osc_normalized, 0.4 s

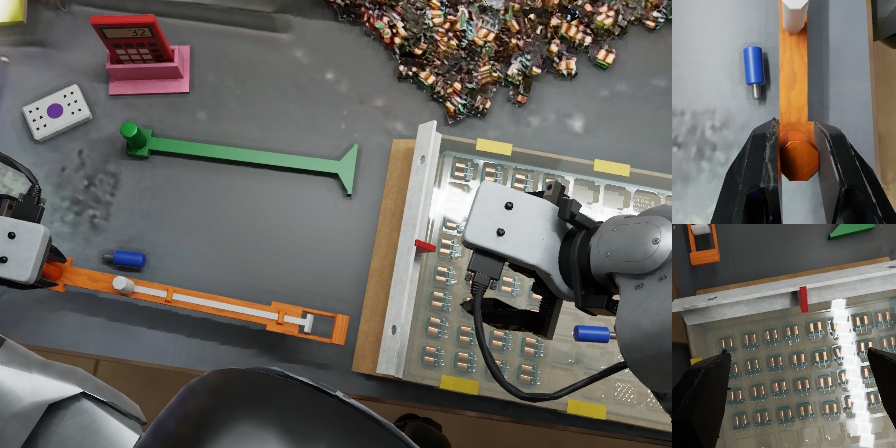R 254 -44 142, -8 49 -87, 99 15 -1, 78. L 71 306 68, 14 -48 -86, -96 -28 0, 18. Camera 100 17 724, 20 11 -97, 47 -88 0

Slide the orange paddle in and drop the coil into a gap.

[0.000, 0.000, 0.000, 0.000, 0.000, 0.000, -1.00, -0.046, 0.013, -0.044, -0.009, -0.005, 0.000, 1.00]
